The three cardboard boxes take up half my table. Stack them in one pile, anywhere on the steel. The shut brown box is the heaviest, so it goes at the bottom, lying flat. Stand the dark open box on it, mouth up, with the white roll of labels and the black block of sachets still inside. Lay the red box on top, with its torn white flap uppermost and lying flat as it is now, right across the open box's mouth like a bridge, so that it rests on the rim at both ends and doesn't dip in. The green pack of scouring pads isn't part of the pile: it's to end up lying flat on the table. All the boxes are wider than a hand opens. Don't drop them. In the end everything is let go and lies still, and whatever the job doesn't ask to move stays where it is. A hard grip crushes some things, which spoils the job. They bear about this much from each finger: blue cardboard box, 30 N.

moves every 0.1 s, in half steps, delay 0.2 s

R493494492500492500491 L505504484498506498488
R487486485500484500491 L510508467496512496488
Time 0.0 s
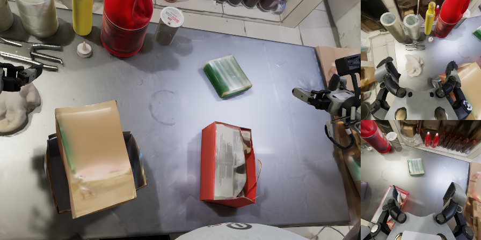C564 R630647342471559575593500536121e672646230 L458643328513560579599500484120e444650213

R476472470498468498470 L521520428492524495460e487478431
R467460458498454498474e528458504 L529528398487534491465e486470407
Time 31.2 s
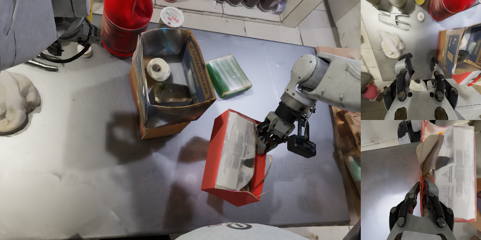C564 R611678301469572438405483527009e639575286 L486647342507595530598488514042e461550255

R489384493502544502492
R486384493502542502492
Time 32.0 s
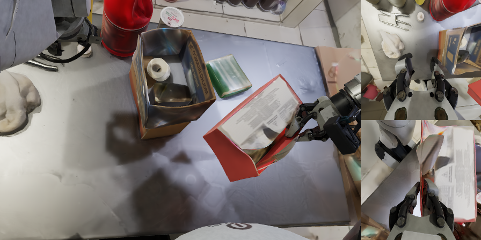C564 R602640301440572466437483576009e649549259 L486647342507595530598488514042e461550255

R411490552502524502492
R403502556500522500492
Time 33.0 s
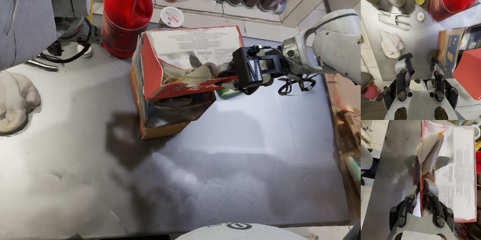C564 R557640329431573494474483595009e618548271 L486647342507595530598488514042e461550255

R487494509
R496494504
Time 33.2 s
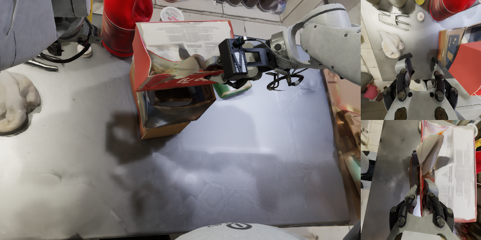C564 R553641331431573496476483596009e614549271 L486647342507595530598488514042e461550255

R496492504
R496492504
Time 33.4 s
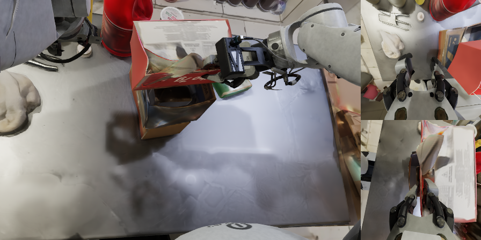C564 R553641332431573496476483596009e614549272 L486647342507595530598488514042e461550255

R496492504
R498494504
R498494502
R498496502
hold
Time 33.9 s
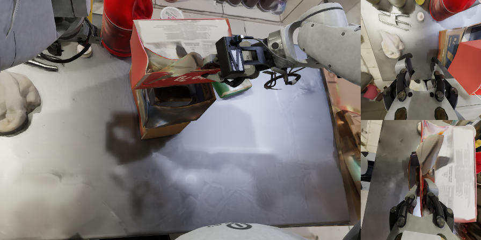C564 R553640332431572496476482595008e614549272 L486647342507595530598488514042e461550256

hold
hold
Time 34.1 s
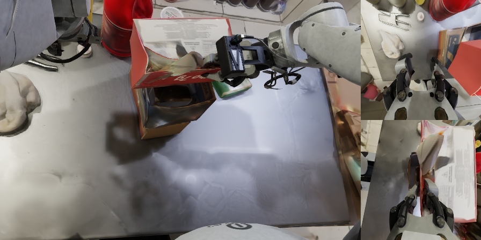C564 R553640332431572496476482595008e614549271 L486647342507595530598488514042e461550256

hold
R500506500
R500512500498502500492
R500522498
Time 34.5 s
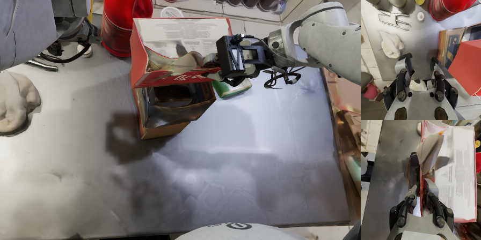C564 R553640332431572497476481595008e614549272 L486647342507595530598488514042e461550256

R500530498500504498492
R502528498
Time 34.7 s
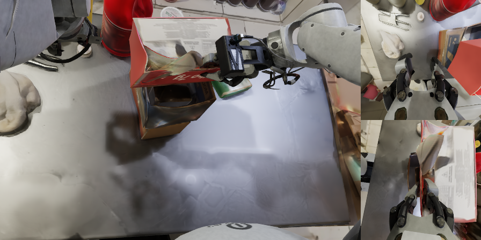C564 R553641332430571497477482596008e614549272 L486647342507595530598488514042e461550256

R504522496
R504518498
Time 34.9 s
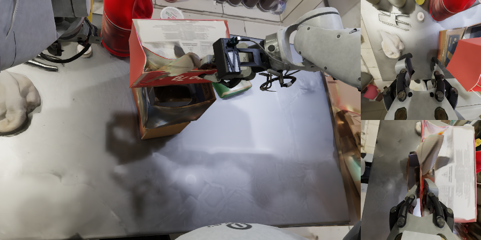C564 R552643332430572498478481596008e613550273 L486647342507595530598488514042e461550256

R504516498
R504510498498500498519
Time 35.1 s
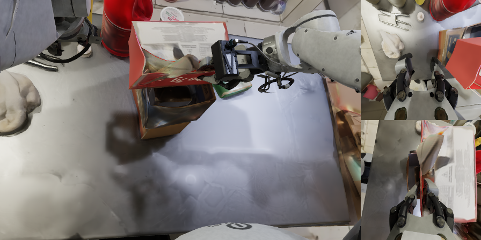C564 R552645332430572498479481596008e613550273 L486647342507595530598488514042e461550256

R504506498498500498519
R504508496498498498515
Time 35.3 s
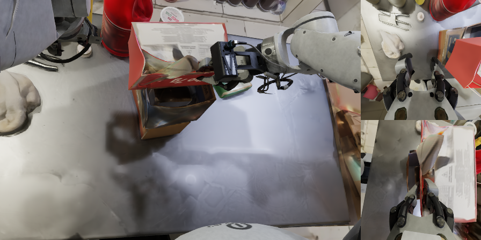C564 R552645333430571498479481596011e613550273 L486647342507595530598488514042e461550256

R506510496
R506510494
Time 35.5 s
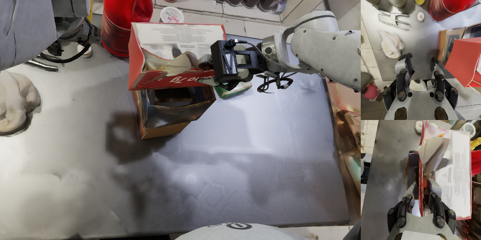C564 R552644333430571498479481596026e613551274 L486647342507595530598488514042e461550256

R504506496
R504506498
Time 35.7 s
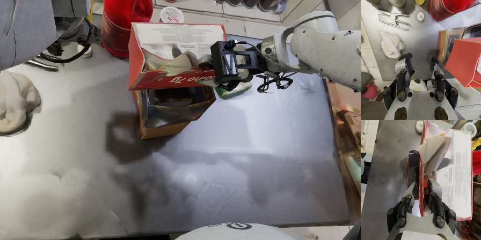C564 R552645333430572498478482596026e613551274 L486647342507595530598488514042e461550256

R502504498
hold
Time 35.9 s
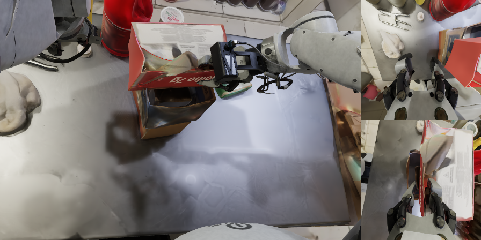C564 R552645332430572497478482596026e613551274 L486647342507595530598488514042e461550256

hold
hold
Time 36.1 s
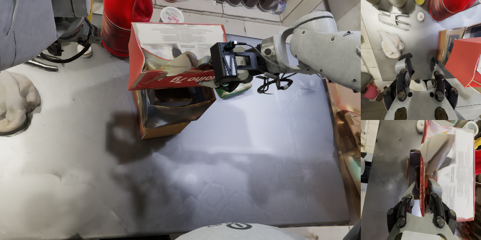C564 R553646332431572497478482596026e613551274 L486647342507595530598488514042e461550256

R502486498
R502472496
R502448494
R503432490
